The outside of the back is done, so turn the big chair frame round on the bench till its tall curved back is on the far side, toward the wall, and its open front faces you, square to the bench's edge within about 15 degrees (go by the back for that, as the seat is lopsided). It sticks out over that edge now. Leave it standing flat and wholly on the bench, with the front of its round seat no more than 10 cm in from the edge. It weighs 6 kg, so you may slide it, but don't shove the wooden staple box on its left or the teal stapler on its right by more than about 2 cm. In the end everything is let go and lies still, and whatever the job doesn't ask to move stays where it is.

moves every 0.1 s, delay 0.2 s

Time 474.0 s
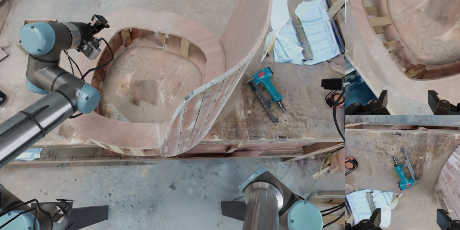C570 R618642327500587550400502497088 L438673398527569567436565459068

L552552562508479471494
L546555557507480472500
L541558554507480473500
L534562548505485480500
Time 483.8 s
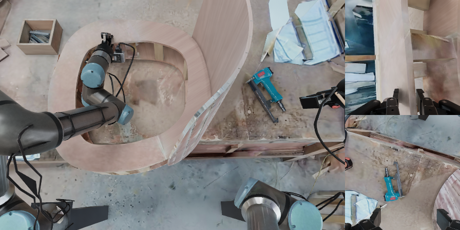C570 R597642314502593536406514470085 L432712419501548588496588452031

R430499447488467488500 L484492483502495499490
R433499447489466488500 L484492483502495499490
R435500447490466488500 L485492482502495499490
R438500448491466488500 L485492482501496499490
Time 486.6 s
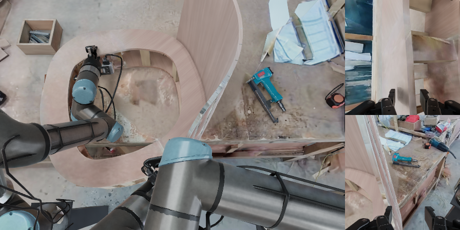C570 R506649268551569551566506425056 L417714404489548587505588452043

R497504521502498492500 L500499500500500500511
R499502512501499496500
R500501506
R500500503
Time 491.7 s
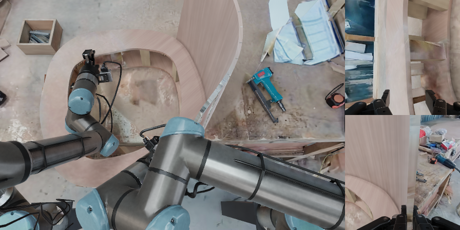C570 R510657286559560554568499427010 L418708392490548587506588452061

R498495503
R498495503
R498495504500499500490
R498494504
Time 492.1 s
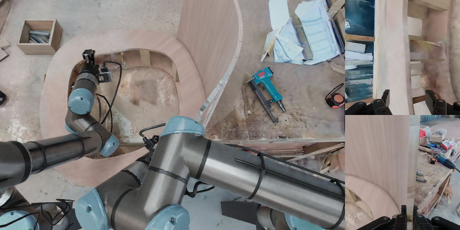C570 R510657286559560554568499427010 L418708392490548587506588452061

R498494504
R498493504
R498493504500500500490
R498493504
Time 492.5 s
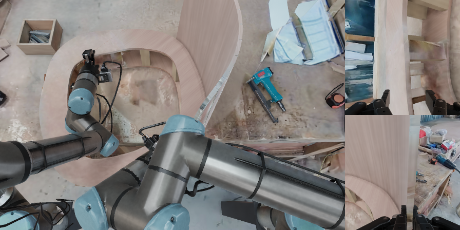C570 R510656287559561554568498427010 L418708392490548587506588452061

R498493504
R498493504
R499494505500499500490
R500495505 L501500501
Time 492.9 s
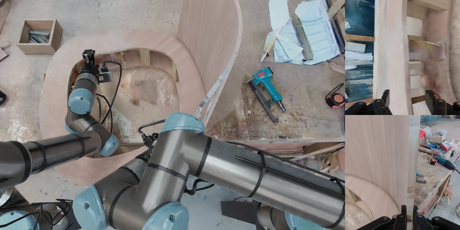C570 R509655287559561553568498427010 L418708392490548587506588452061

R503496506 L501500501500499500500
R506496508500498500490 L502500501
R510496510 L503500501500498500500
R512497512501497501490 L505500501500497500500
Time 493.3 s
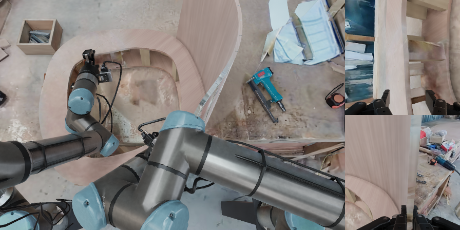C570 R510654288559561553569497427010 L418708392489548587506588452061

R514497513501497501490 L505500501500497500500
R515497513501496501490 L506500500500497500500
R515497514501496501490 L506501500500497500500
R516497514501496500490 L506501500500497500500
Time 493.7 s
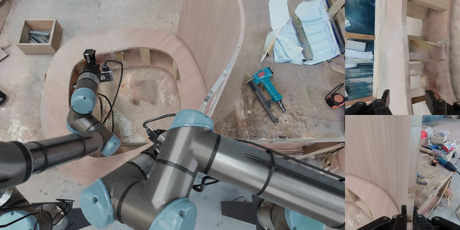C570 R512654289558561553570496428010 L419708392488548587507588452061

R516496514501496500490 L506501501500497500500
R516496514501496500490 L505501501500497500500
R516496514501496500490 L505500501500497500500
R516496514501496501490 L505500501500497500500
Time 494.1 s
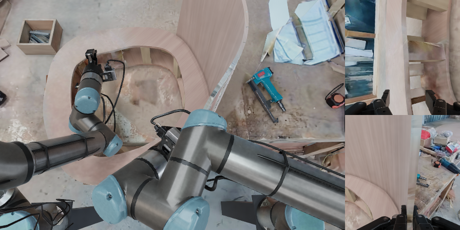C570 R516654293556561555572496431010 L420708392485548586508588453061

R516496514501496501490 L506500501500497500500
R516496514501496501490 L506500501500496500500
R516496514502496501490 L506501501500496500500
R515496515502497500490 L506501501500496500500
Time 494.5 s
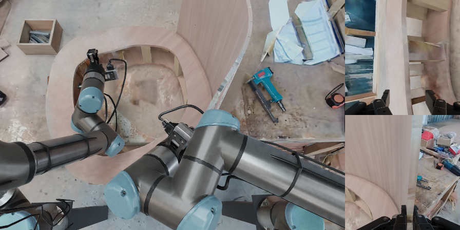C570 R520654296555562557574496433010 L421708393483548586509588453061

R515496515502497500490 L506501501500497500500
R515496515502497500490 L505501501500497500500
R515496515501496500490 L505501501
R515497515501496501490 L505500501499497500500
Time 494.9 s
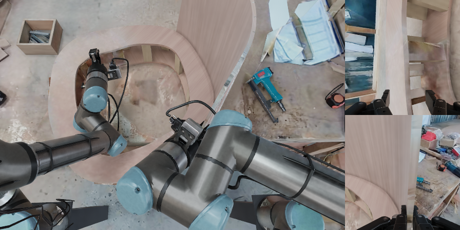C570 R524654298553561558576496435010 L423708393480548585511588453061

R515496515501496501490 L505500501499497500500
R515496515501496501490 L506500502500497500500
R515496515502497501490 L506500502500497500500
R515496516502497500490 L506500502500497500500
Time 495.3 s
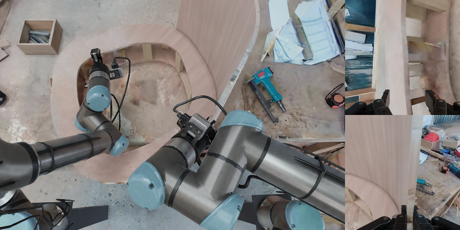C570 R528654302551562560578496437010 L424708393478548585512587453061

R515496516502497500490 L506501502500497500500
R515496516502496500490 L505501501500497500500
R515496516501496500490 L505501501500496500500
R515496516501496501490 L505500501500496500500
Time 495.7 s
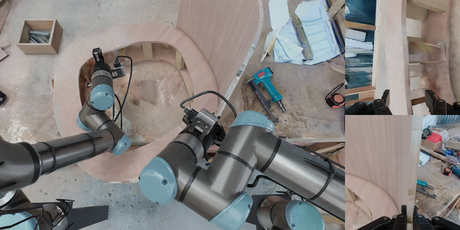C570 R531654305550562561579496439010 L425708394476548584513588454061

R514495516501496501490 L505500502500496500500
R514495516502497501490 L506500502500497500500
R514495516502497501490 L506501502500497500500
R514495516502497500490 L506501502
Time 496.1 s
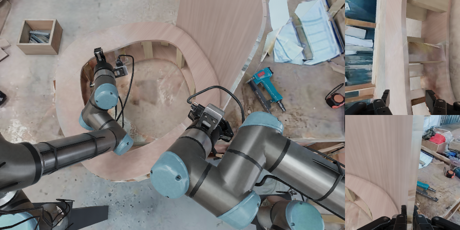C570 R535654308548562562581496441010 L426708394474548583515588454061

R514495516502497500490 L505501502500497500500
R514495516502497500490 L505501502500497500500
R514495516502497500490 L505501502500497500500
R514495516502497501490 L505501502500497500500
